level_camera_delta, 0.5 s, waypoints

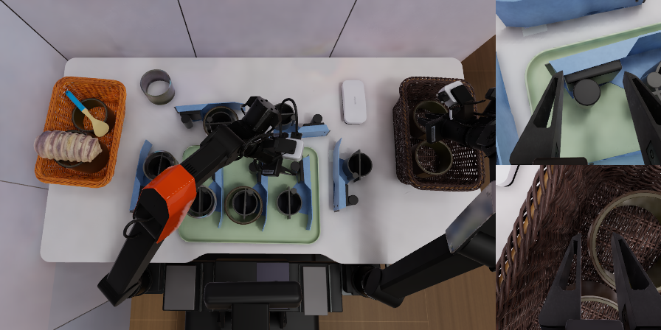R 443 742 272, -23 81 54, 92 0 39, 20. L 115 750 153, 76 62 -20, -25 -1 -97, 44. Camera 847, -1 98 20, 100 1 0

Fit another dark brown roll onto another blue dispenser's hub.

R500541497501499500501 L500544502500500500501
